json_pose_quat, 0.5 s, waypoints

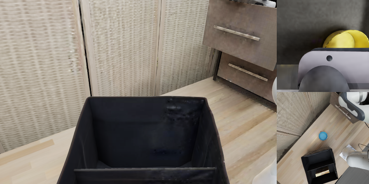R 416 -324 286, -18 0 -98, -98 1 18, 25. Camera -70 511 566, 72 -45 -52, -53 -85 0
{"arm": {"position": [0.416, -0.324, 0.286], "rotation": [0.064, 0.701, -0.707, -0.065], "gripper": 0.025}}

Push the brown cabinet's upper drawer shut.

{"arm": {"position": [0.422, -0.323, 0.347], "rotation": [0.069, 0.704, -0.704, -0.064], "gripper": 0.026}}
